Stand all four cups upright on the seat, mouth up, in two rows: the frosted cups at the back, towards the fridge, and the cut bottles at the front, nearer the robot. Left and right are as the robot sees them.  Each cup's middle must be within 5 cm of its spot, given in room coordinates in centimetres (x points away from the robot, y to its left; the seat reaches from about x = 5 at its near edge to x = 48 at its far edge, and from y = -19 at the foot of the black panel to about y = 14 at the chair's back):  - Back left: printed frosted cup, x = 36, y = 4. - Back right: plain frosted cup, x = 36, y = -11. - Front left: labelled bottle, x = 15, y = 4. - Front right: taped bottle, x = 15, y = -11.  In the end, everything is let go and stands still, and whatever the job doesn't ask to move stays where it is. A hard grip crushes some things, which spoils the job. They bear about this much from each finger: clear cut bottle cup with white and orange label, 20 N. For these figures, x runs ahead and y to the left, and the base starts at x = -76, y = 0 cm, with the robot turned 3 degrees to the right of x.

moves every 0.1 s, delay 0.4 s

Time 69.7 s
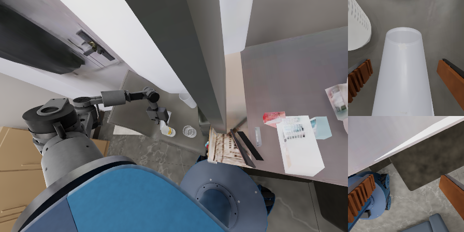C558 R632589209507599510582500443068 L387688308481590460403489520067 E542579

L500506501
L500505500
L500503500
L500501500500500500495
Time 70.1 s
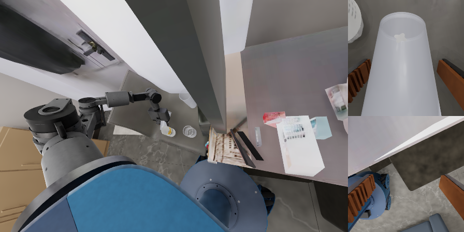C558 R632589209507599510582500443068 L387692309481590460403489520067 E542579

L500501500500500500495
L500500500500500500492
L500500500500500500492
L500500500500500500492
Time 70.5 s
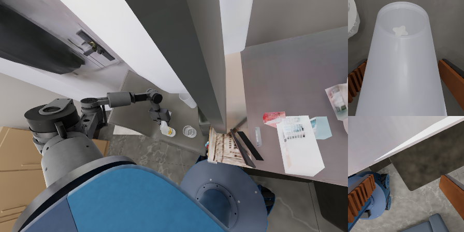C558 R632589209507599510582500443068 L387694309481590460403489520065 E542579

L500500500500500500495
L500500500500500500495
L501494500500500500506
L500489501
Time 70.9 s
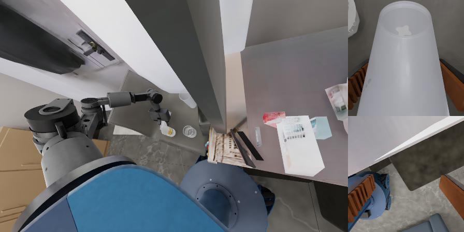C558 R632589209507599510582500443068 L387694309481590460403489520060 E542579

L499487501
L499487500
L496489499502500504500
L493489498504500508500
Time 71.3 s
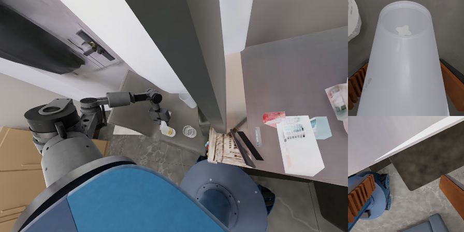C558 R632589209507599510582500443068 L387693309482590459403489520060 E542579

L492489498507500509500
L492489500509499510500
L494489503511499510500
L497489505513499510500
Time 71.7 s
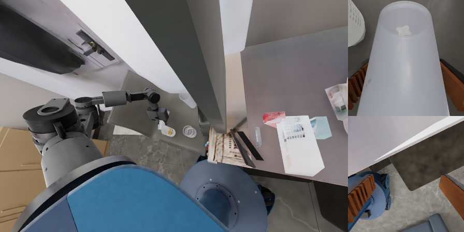C558 R632589209507599510582500443068 L386688309478589461403485520060 E542579

L500489506513499508500
L503490507513499505500
L505491508512498503500
L506491507511498502500
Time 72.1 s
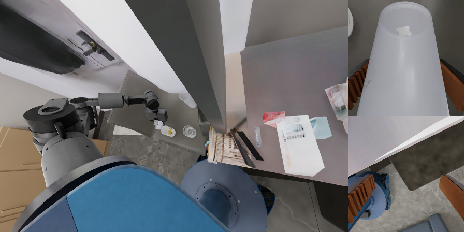C558 R632589209507599510582500443068 L383683309465590475406467513060 E542579

L507492507511498501500
L508492507510499500500
L508492506509499500500
L508492506509498499500
